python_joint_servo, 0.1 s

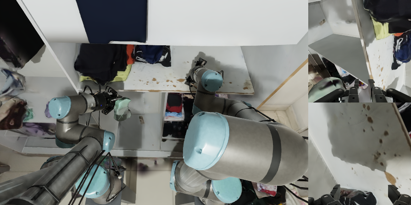R joints 79 -89 136 -183 -77 -70, 560 -162 98, 74 9 -67, -63 45 -64, 88. L joints 78 -114 154 -173 -112 95, 373 206 89, 55 -50 -67, 67 -22 71, 21. Camera -87 20 842, 51 1 -86, 3 -100 0
right.servo_j([1.382, -1.562, 2.371, -3.202, -1.348, -1.227])
right.gripper.move(0.088)
left.servo_j([1.356, -1.987, 2.679, -3.023, -1.950, 1.657])
left.gripper.move(0.021)

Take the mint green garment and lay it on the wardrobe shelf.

left.servo_j([1.683, -1.746, 2.569, -2.946, -2.125, 2.019])
left.gripper.move(0.000)
